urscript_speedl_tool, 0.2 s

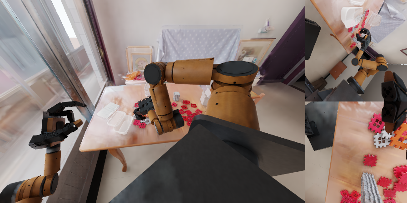R -53 614 529, 9 99 -5, -31 -2 -95, 51, tips -93 -73 150, -112 -134 148, -79 -142 151, -38 -90 41, -19 -109 34. L -334 357 302, 97 -2 26, -26 -10 96, 69, tips -93 70 152, -117 143 154, -92 160 151, -37 91 42, -18 109 35. Base. Head -38 42. Camera 686, 0 66 75, 100 0 0

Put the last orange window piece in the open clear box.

speedl(in_tool([-0.010, 0.001, -0.041, 0.00, 0.00, 0.00]), a=5) # right
rq_move(171) # right
set_thumb([0.000, 0.000, 0.000]) # right
set_index([0.000, 0.000, 0.000]) # right
set_middle([0.000, 0.000, 0.000]) # right
set_ring([0.000, 0.000, 0.000]) # right
set_little([0.000, 0.000, 0.000]) # right
speedl(in_tool([0.000, 0.000, 0.000, 0.00, 0.00, 0.00]), a=5) # left
rq_move(140) # left
set_thumb([0.000, 0.000, 0.000]) # left
set_index([0.000, 0.000, 0.000]) # left
set_middle([0.000, 0.000, 0.000]) # left
set_ring([0.000, 0.000, 0.000]) # left
set_little([0.000, 0.000, 0.000]) # left
set_base([0.000, 0.000, 0.00])
set_head([0.00, 0.00])
